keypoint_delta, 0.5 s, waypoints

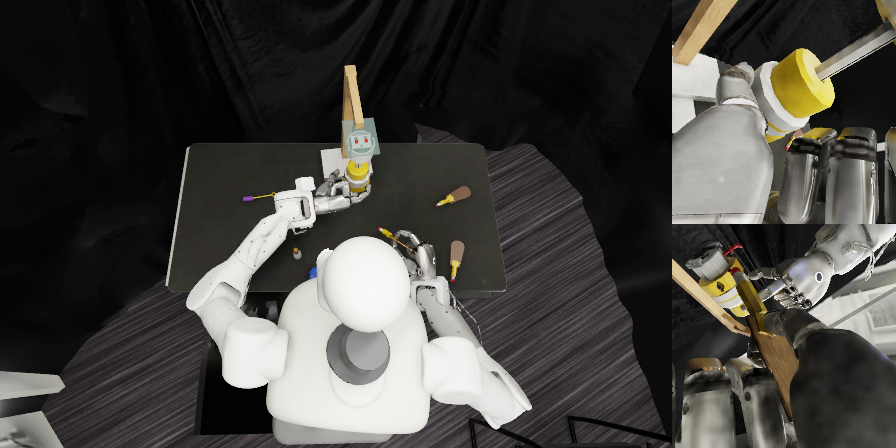R 186 1057 346, -82 1 57, -52 38 -77, 6, tips -36 -94 194, -34 -105 195, -17 -80 100, 3 -81 93, 21 -87 83. L 56 979 515, 45 0 90, 90 -1 -45, 91, tips -49 53 200, -50 161 198, -13 80 100, 8 81 93, 26 87 83. Camera 1275, 1 94 35, 100 -1 0

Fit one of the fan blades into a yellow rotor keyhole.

R500500500497502496503498504t500500500i500500500 L514514525504501498496501503t500500500i500499500r500500500
